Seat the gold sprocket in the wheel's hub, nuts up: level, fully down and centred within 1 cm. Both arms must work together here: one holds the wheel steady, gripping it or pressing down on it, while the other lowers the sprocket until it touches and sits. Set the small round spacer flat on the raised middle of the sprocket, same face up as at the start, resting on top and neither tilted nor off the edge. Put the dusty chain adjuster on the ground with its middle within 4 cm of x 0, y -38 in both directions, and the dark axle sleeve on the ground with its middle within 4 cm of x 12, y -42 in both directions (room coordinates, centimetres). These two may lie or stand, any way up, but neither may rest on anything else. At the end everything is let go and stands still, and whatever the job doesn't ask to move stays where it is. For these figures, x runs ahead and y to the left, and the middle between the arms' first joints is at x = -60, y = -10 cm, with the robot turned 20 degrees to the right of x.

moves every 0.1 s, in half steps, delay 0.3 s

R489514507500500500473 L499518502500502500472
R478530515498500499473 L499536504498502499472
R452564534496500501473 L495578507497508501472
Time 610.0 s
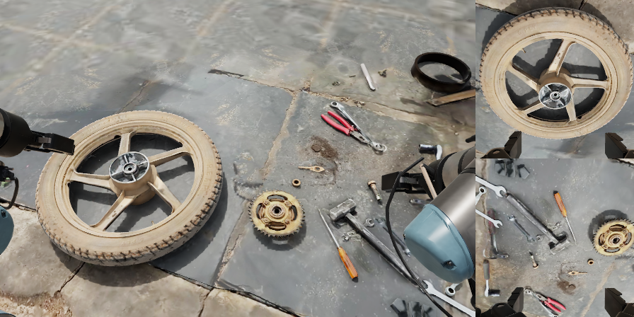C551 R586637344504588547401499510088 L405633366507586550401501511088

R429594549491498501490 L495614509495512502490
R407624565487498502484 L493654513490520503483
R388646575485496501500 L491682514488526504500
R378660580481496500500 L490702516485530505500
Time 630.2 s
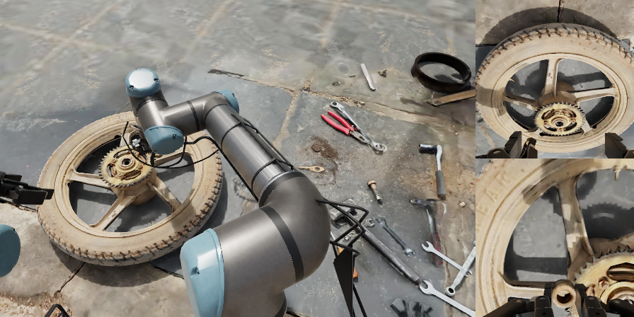C551 R437696417490598517413500451029 L390655357522582552408500539087

R426506493
R455506495
R476506496
R486508497
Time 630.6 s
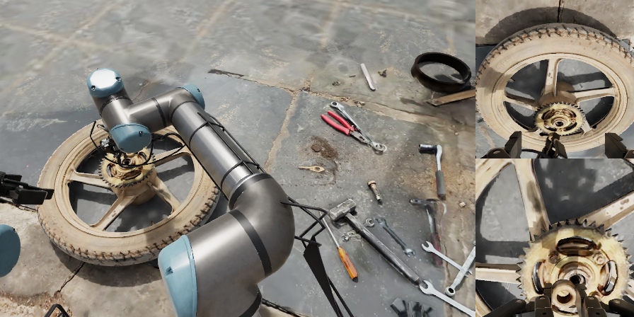C551 R419696416490598517413500451029 L390655357522582552408500539087

R494506498
R499506497
R503504499
R504502499
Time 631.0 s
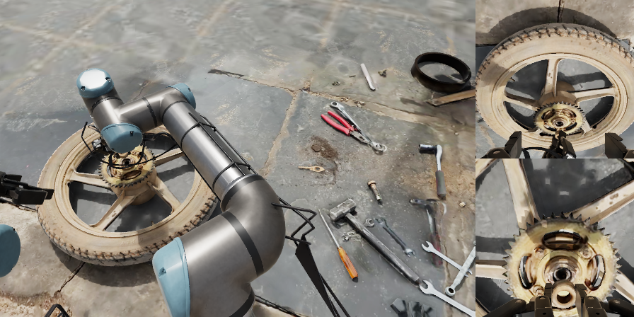C551 R414696416490598517413500451029 L390655357522582552408500539087

R504500499
hold
R504496501
R501494503
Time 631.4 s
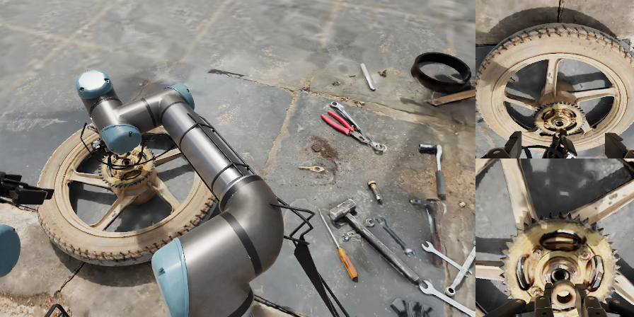C551 R414697415490598517413500451029 L390655357522582552408500539087

R501494503
R499496502
hold
hold
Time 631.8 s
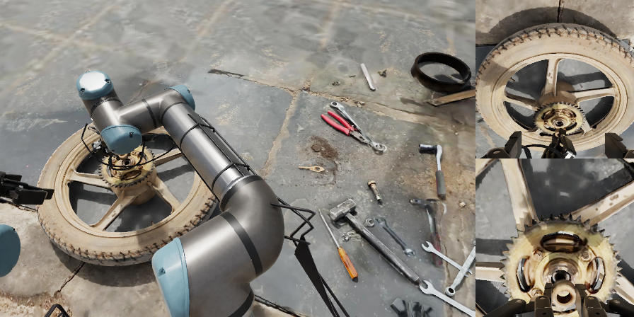C551 R414697415490598517413500451029 L390655357522582552408500539087

hold
R500514500
R502530501
R502540501
R503546499
R503544499
R501542498
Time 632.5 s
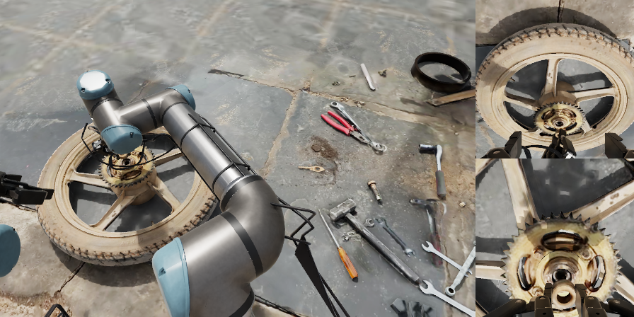C551 R414697415490598517413500451029 L390655357522582552408500539087

R501534498
R501526498
R501518498
R501514498
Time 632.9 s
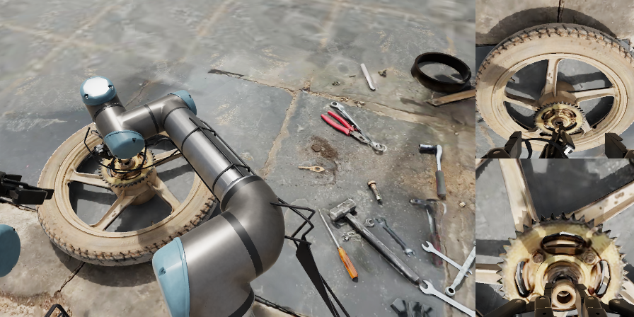C551 R415701416490598517413500451029 L390655357522582552408500539087

R501512498
R501512498
R501510498
R501508498
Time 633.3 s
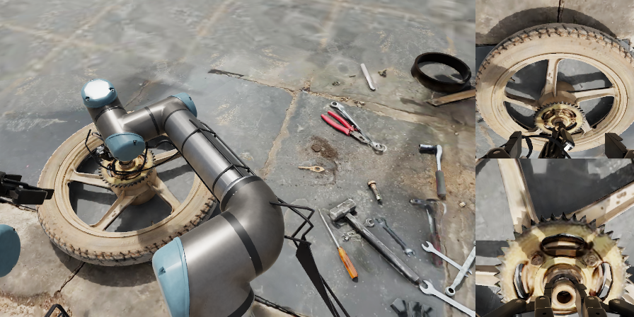C551 R415703415490598517413500451029 L390655357522582552408500539087

R500504500
hold
hold
R500500500500500500516
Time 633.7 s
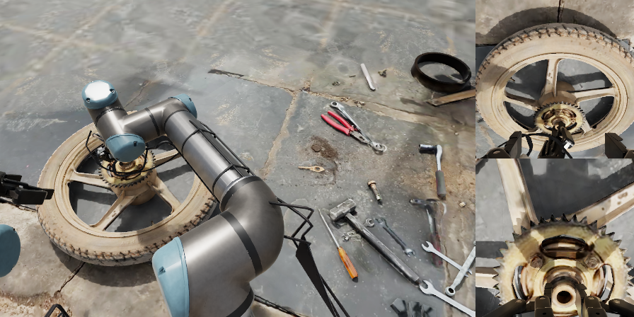C551 R415704415490598517413500451029 L390655357522582552408500539087

R500500500500500500516
R500500500500500500516
R500498500500500500516
R500480500500500500515
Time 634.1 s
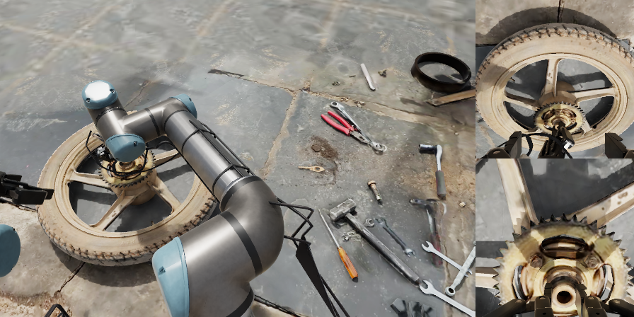C551 R415704415490598517413500451029 L390655357522582552408500539087

R502458501
R528428504501498498500
R555404507501496498500
R607418515501490498500
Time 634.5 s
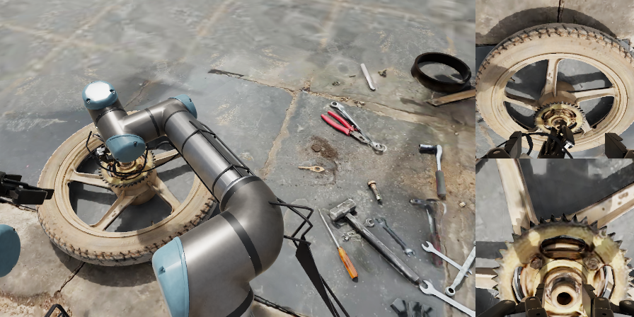C551 R415704415490598517413500451044 L390655357522582552408500539087

R650444519499486497500
R683474523497480497500
R701496525497476497500
R711508526498472495500
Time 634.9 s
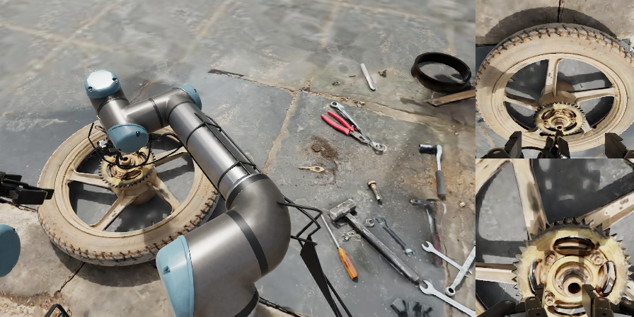C551 R421696416491598516414500449044 L390655357522582552408500539087

R716514526498470495500
R718518526496468494500
R718520526496466494500
R718524526496466494500
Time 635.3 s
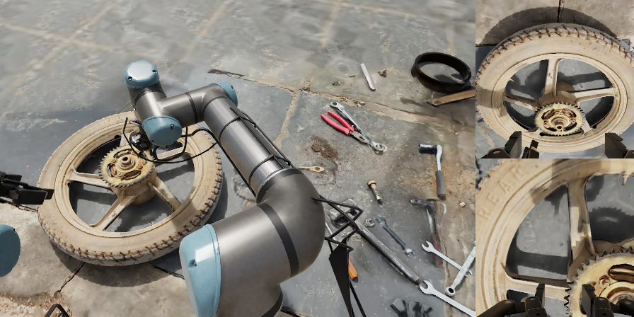C551 R444695419491599514419501441044 L390655357522582552408500539087

R718528526496464494500
R718534526496462492506
R718536524496462492506
R717542524494462492506
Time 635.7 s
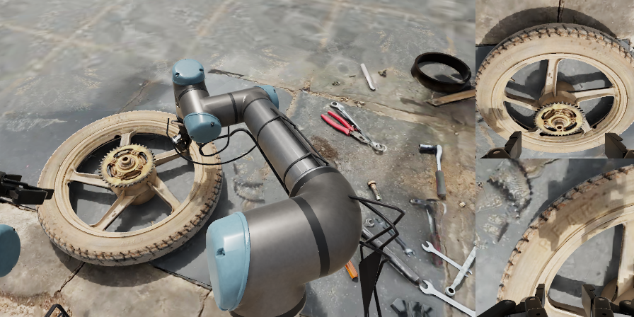C551 R470698423492599511428501431044 L390655357522582552408500539087

R717544524494462492506
R714550525494462492500
R714552525494462492500
R714554525496464494500
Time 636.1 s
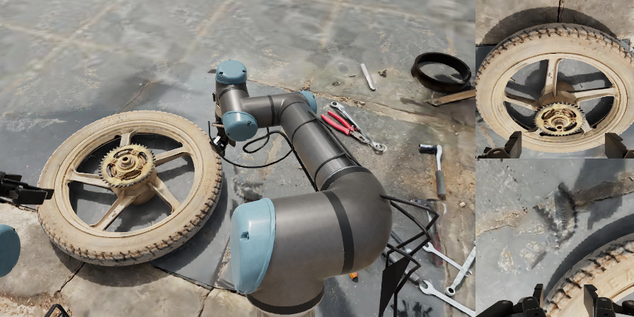C551 R496704426494600507440502420049 L390655357522582552408500539087

R714558525496464494500
R715562523496466494500
R715564523496468494500
R708562523496470494500
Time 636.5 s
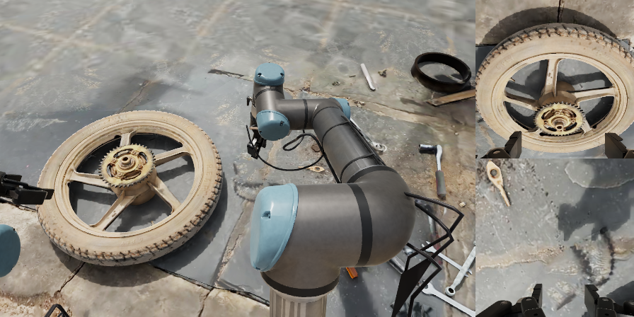C551 R522710429496600504453502412050 L390655357522582552408500539087

R702560523496474494500
R680554519498478495500
R659546518498482495500
R624534514499488497500
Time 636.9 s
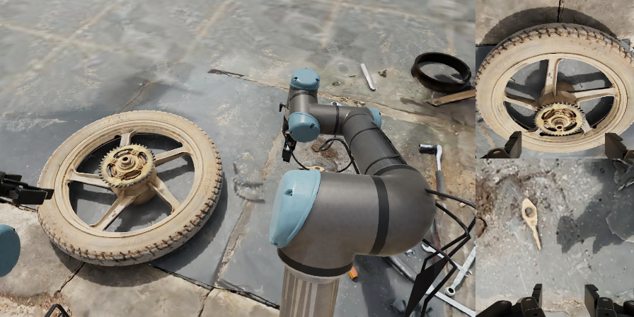C551 R547718432498600501466501406050 L390655357522582552408500539087

R598526511499492497500
R565516508
R540508506
R521502505
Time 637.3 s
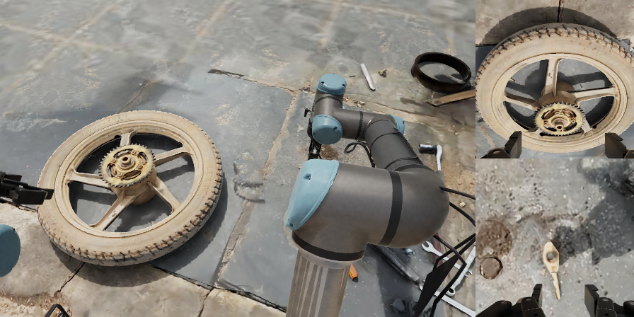C551 R566724434499600500473500404050 L390655357522582552408500539087

R511498504
R505498504
hold
hold
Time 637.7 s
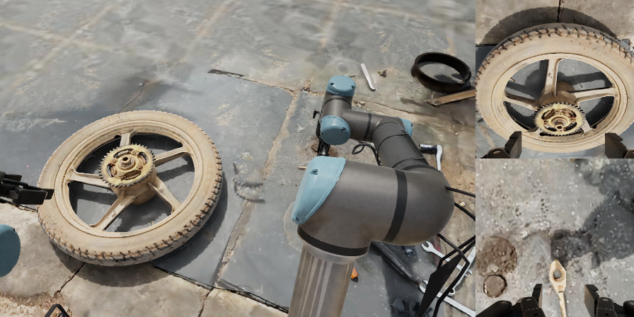C551 R573726434500600500475500403050 L390655357522582552408500539087

R496498499
R496498499
R496500499
R496500499
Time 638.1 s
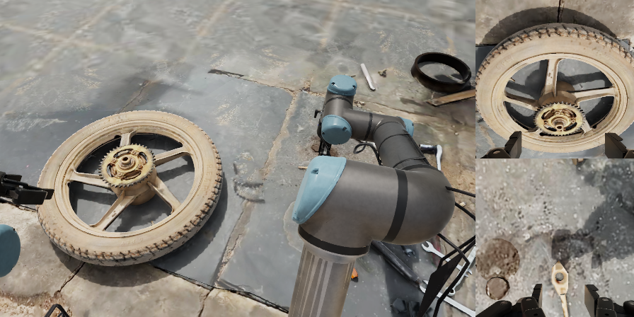C551 R573726435500600500475500403050 L390655357522582552408500539087

R496500499
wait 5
R502516501500496500500
R501534503
R503556503500490500500
R502576505500488500500
R503576503500490500500
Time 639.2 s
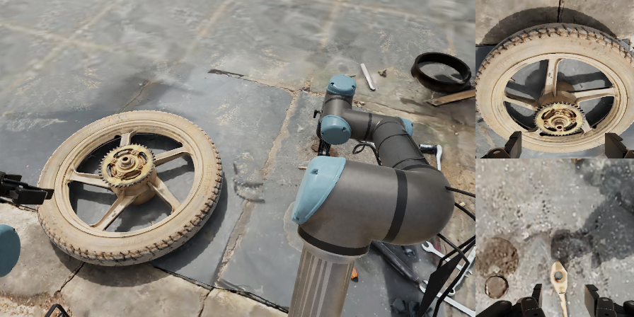C551 R573726435500600500475500403050 L390655357522582552408500539087

R503572503500492500500
R502562501
R502554501
R502540501
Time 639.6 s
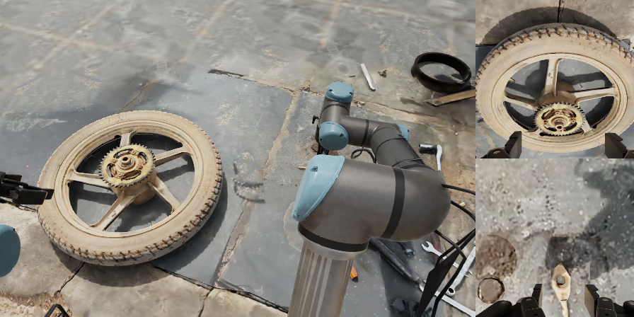C551 R573733435500600500479500402050 L390655357522582552408500539087

R502528501
R502518501
R503512499
R501508498
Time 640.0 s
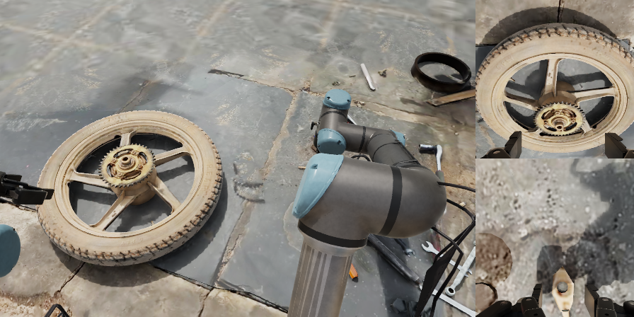C551 R573739435500600500480500402050 L390655357522582552408500539087

R501504498
hold
hold
hold
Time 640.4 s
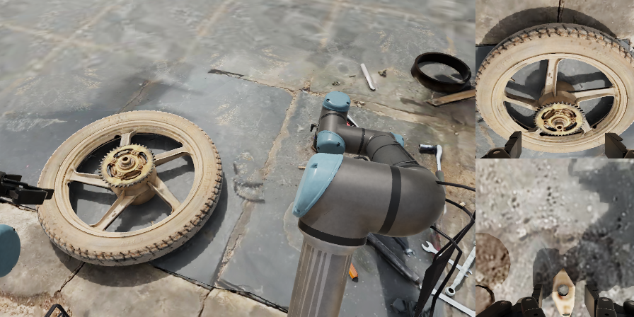C551 R573740435500600500480500402050 L390655357522582552408500539087

hold
R502496501500500500460
R502496501500500500460
R502496501500500500460
R502496501
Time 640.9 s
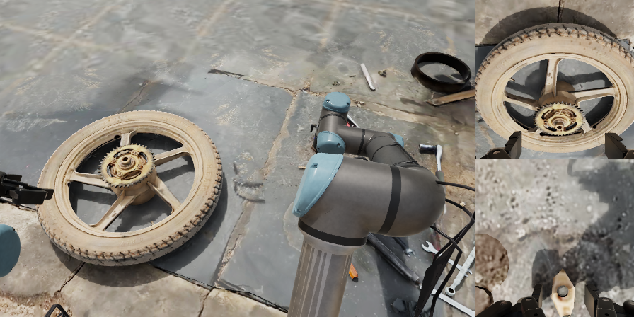C551 R573741435500600500480500402050 L390655357522582552408500539087

R501496503500500500461
R499496502500500500475
R499476502500500500475
R499460502500500500475
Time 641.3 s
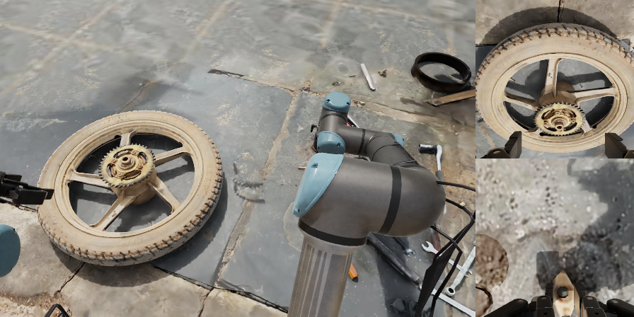C551 R573741435500600500480500402026 L390655357522582552408500539087

R486420497
R473386493
R422390481
R375404469
